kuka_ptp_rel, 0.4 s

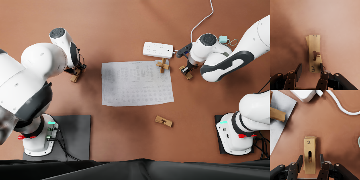R joints -15 12 43 -156 -31 163 23, 324 -308 34, 2 -1 -100, 57 -82 1, 46. L joints 69 -26 -108 -153 -60 147 -140, 337 350 37, -3 -2 -100, 44 90 -3, 46. Camera -165 29 1102, 33 -1 -94, -1 -100 1

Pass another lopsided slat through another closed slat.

R: PTP_REL {A1 -0.13, A2 -0.12, A3 0.15, A4 -0.04, A5 0.17, A6 -0.02, A7 -0.14}
L: PTP_REL {A1 0.42, A2 0.42, A3 -0.29, A4 -0.03, A5 0.19, A6 0.27, A7 0.18}
L: GRIP(45.9)
